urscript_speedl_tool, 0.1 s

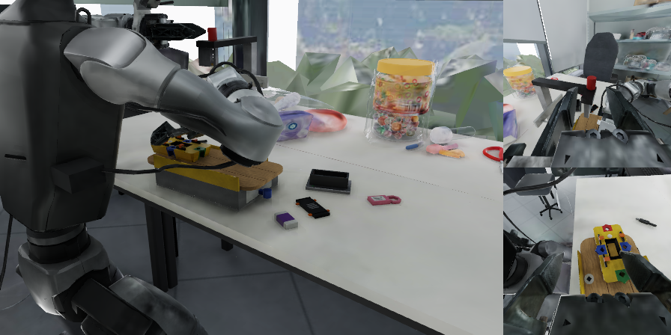R -155 251 764, -64 57 52, 64 2 77, 82. L -103 57 776, 95 -1 -30, -30 -2 -95, 41. Camera 359, 0 38 92, 100 0 0

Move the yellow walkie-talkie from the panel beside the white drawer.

speedl(in_tool([0.054, 0.065, 0.066, 0.09, 0.08, -0.11]), a=5) # right
rq_move(8) # right
speedl(in_tool([0.000, 0.000, 0.000, 0.00, 0.00, 0.00]), a=5) # left
rq_move(129) # left
